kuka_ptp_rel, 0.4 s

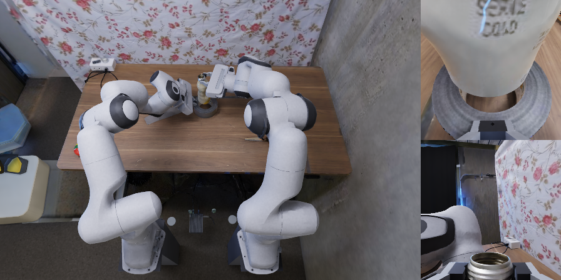R joints -2 39 10 -98 100 109 -91, 691 -1 240, 25 97 -2, 97 -25 -5, 35. L joints 21 57 -37 -94 -18 148 144, 679 50 63, 5 -64 -77, -100 -9 0, 0. Camera -185 -22 1163, 50 -1 -87, 0 -100 1

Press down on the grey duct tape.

R: PTP_REL {A1 0.02, A2 0.44, A3 -0.46, A4 0.07, A5 -0.02, A6 -0.44, A7 -0.30}
R: GRIP(23.1)
L: PTP_REL {A1 0.02, A2 -0.05, A3 -0.01, A4 -0.10, A5 0.01, A6 0.05, A7 0.00}
